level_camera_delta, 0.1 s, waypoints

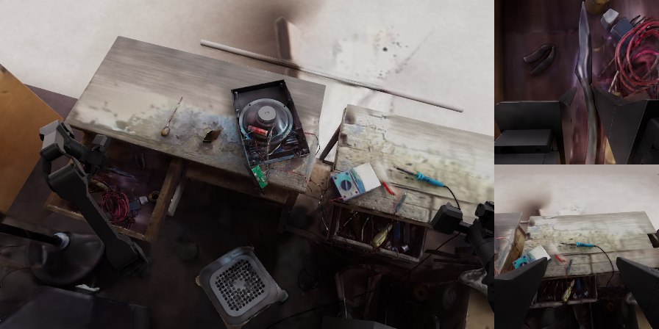R 535 762 211, 24 62 75, 95 1 -32, 86. L -517 1098 474, 40 92 -5, -32 9 -94, 17. Camera 1062, 0 91 41, 100 0 0

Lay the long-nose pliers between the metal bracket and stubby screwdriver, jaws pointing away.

R500500500500500500500 L509454510495481501483
